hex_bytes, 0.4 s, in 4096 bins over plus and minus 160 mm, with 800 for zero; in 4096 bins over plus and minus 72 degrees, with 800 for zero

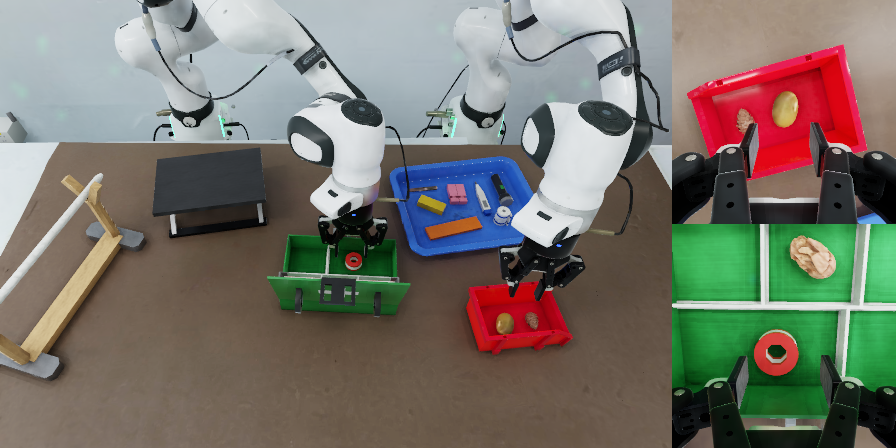R 40 810 528, 0 99 -16, -100 0 4, 60. L 348 716 384, -4 97 -24, -99 0 16, 43. Camera 847, 1 80 60, 100 -1 0

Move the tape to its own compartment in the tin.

7FC7FE8147FF7FD7FE4FC7FD802807800800800821
